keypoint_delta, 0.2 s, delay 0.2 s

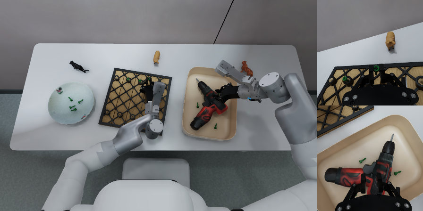R 258 737 302, -41 87 29, 58 0 82, 21. L -39 811 398, -11 19 98, 96 28 5, 11. Camera 909, 1 95 32, 100 -1 0

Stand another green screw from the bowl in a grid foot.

R500500500503500504497500496 L526496516484539485491557479
